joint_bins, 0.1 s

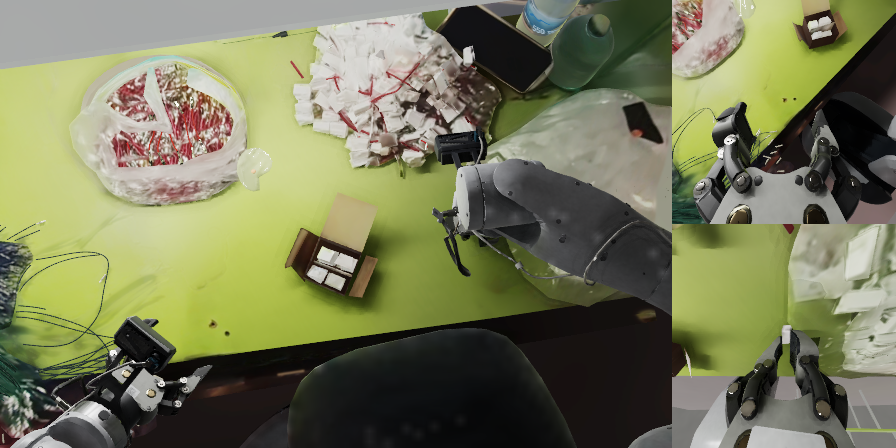R joints -41 -44 22 -101 -26 55 76, 340 -199 14, 0 0 -100, -5 -100 0, 9. L joints 22 4 32 -128 43 4 8, 244 235 100, 52 -56 -64, -74 -68 0, 82. Camera 187 32 1277, 15 -3 -99, -19 -98 0

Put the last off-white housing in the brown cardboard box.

129 128 128 128 128 128 128 0 128 128 128 128 128 128 128 174
